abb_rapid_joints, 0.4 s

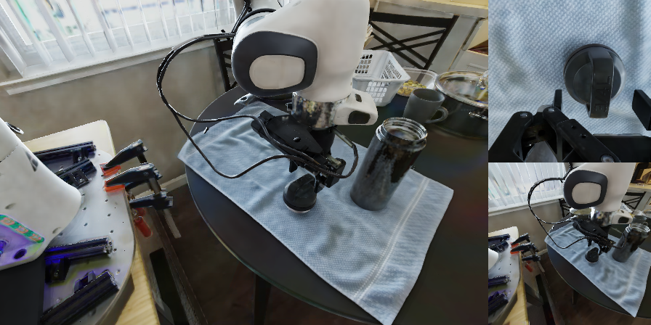R joints -6 32 -8 -132 19 165 -36, 492 -148 89, 2 0 -100, -10 100 -1, 72. Camera 215 -395 483, 33 64 -69, 87 -49 -4
MoveAbsJ [-5.6,31.7,-8.4,-132.4,19.1,164.6,-36.1], vmax, fine, tool0;
g_MoveTo 72.1;

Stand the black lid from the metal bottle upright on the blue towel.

MoveAbsJ [-0.7,21.0,-14.3,-135.6,14.1,156.0,-31.8], vmax, fine, tool0;
g_MoveTo 88.2;
